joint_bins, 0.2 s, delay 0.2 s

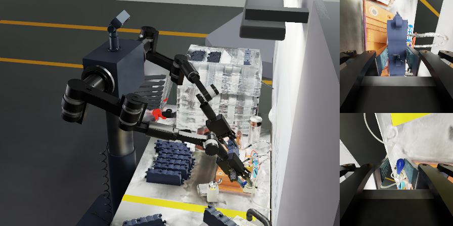R joints -19 95 -18 87 39 111, 769 -100 109, 49 27 -83, -87 7 -50, 34. L joints 10 105 -36 130 -80 18, 644 112 165, 45 26 -85, 84 21 51, 34. Torso joints 332. Base. Head 8 45. Camera 990 -1755 1425, -30 82 -49, 94 35 0

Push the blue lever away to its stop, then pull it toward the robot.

127 128 128 126 122 128 103 128 128 128 128 128 128 87 128 128 128 128 128 128
